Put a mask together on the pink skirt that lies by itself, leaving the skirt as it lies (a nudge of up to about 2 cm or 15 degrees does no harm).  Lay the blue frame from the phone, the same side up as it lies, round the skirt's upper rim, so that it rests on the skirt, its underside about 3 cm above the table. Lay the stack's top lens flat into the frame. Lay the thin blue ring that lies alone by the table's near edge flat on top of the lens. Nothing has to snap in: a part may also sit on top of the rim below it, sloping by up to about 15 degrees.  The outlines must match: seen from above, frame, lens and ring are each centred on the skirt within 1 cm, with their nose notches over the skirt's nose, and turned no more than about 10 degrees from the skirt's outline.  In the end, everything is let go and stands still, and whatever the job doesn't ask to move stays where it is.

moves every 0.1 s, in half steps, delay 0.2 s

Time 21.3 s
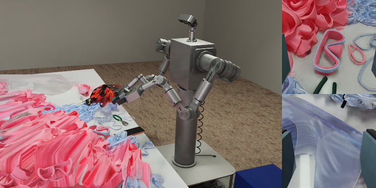C521 R445704754427567485481501598046e529674816 L465661649417553518521501598059e563665606

R474496508502438501500
R476494509502446501500
R478494509501456503500
R485506506499474502500
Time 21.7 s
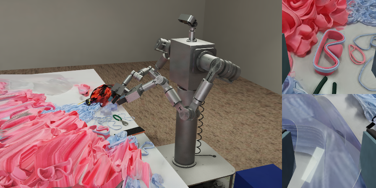C521 R441704754442567453438501578046e522661837 L465661649417553518521501598059e563665606

R489516507502490501500e473460518
R497514501e480474510
R496502505
hold
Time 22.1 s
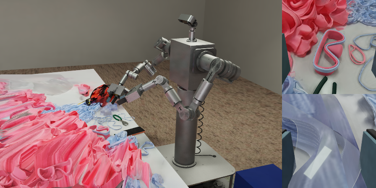C521 R439706754451567444425501566046e514650844 L465661649417553518521501598059e563665606

hold
hold
R500498500500500500516
R500500500500500500516
R500500500500500500507
